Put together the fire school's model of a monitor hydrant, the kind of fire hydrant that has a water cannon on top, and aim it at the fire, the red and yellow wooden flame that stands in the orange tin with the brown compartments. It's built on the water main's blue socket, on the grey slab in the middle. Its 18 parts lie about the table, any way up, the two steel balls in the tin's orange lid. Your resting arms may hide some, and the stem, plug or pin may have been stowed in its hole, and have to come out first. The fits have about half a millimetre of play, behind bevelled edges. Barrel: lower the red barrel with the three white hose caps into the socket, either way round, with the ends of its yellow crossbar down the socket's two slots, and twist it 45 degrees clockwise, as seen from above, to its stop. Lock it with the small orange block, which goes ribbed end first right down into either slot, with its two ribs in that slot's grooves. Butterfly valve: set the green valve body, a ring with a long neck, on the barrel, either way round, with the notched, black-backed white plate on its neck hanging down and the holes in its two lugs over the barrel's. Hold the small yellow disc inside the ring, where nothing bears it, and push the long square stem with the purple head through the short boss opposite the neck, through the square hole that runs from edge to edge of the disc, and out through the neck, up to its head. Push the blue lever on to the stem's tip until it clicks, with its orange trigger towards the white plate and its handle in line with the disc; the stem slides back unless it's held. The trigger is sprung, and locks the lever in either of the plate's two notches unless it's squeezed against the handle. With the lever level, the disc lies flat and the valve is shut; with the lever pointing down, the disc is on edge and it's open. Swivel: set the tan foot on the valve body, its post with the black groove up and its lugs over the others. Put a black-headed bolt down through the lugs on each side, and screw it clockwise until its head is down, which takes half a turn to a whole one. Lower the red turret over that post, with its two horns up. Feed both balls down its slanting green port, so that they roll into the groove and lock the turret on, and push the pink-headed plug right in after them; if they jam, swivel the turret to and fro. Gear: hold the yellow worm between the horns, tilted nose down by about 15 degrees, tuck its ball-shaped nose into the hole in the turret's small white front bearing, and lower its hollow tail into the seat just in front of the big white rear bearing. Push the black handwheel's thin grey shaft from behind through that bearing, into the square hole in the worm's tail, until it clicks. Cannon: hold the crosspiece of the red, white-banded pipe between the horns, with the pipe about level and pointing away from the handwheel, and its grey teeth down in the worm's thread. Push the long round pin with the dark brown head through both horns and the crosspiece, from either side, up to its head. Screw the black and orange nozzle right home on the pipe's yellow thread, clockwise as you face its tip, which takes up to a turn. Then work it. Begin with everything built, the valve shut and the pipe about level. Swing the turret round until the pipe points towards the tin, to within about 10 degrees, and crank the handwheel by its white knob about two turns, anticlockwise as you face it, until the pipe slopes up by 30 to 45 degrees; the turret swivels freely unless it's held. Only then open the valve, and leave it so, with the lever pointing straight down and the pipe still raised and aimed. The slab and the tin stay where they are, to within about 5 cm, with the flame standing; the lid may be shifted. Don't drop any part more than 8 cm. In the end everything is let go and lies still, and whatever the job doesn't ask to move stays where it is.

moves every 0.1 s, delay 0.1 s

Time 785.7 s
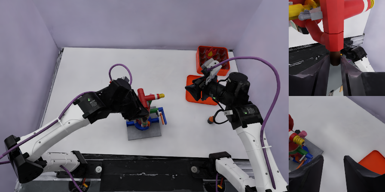C559 R548662363434529570572498569033 L504679338559571538570431519017

R514483511488517512500
R510486509493512509500
R506490506496507506500
R504494504498504503500
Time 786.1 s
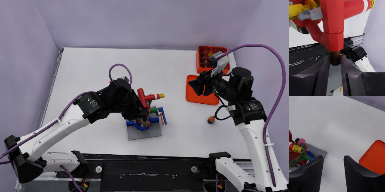C559 R551659365442531575581513557033 L504679338559571538570431519017

R502494503500503502500
R502493504
R501492504
R501492503
